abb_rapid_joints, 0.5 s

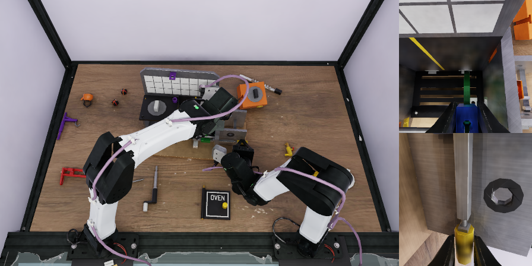R joints 49 102 27 43 52 -64, 325 -127 64, 94 -12 -32, 32 -3 95, 15. L joints -49 112 94 -41 -26 -37, 374 -7 162, 64 -6 -77, -8 -100 1, 17. Camera -178 25 979, 51 -1 -86, 0 -100 1
T_ROB_R: MoveAbsJ [48.8,102.4,26.9,43.3,52.0,-63.7], vmax, fine, tool0;
T_ROB_R: g_MoveTo 14.6;
T_ROB_L: MoveAbsJ [-49.3,111.7,94.3,-41.4,-26.1,-36.7], vmax, fine, tool0;
T_ROB_L: g_MoveTo 16.6;

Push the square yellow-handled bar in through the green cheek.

T_ROB_R: MoveAbsJ [49.2,102.2,27.8,44.3,49.7,-63.5], vmax, fine, tool0;
T_ROB_R: g_MoveTo 11.1;
T_ROB_L: MoveAbsJ [-48.7,109.1,91.9,-37.7,-24.4,-37.3], vmax, fine, tool0;
T_ROB_L: g_MoveTo 0.0;
